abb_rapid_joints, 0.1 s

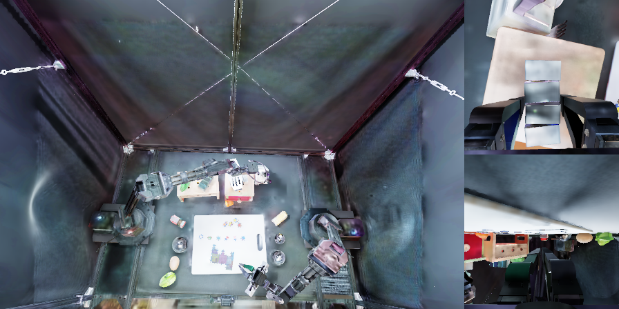R joints 51 32 24 -82 70 143, -181 -63 49, 53 77 -36, -83 56 -1, 0. L joints 24 30 -21 -3 65 11, 207 -42 130, 5 -27 -96, -98 -22 1, 37. Camera -205 19 1252, 44 -2 -90, 2 -100 4
T_ROB_R: MoveAbsJ [50.7,31.6,24.0,-81.6,70.5,143.2], vmax, fine, tool0;
T_ROB_R: g_MoveTo 0.0;
T_ROB_L: MoveAbsJ [23.7,29.8,-20.7,-3.4,64.8,11.0], vmax, fine, tool0;
T_ROB_L: g_MoveTo 36.6;

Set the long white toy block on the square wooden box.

T_ROB_L: MoveAbsJ [23.7,29.8,-20.8,-3.4,65.1,11.0], vmax, fine, tool0;
T_ROB_L: g_MoveTo 28.8;
